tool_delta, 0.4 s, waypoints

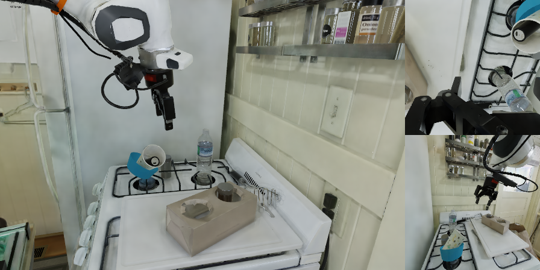R -100 208 705, 7 97 24, -41 -19 89, 86. Camera 510, 2 32 95, 100 -5 0

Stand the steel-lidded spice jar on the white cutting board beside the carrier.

R477460511504504493501
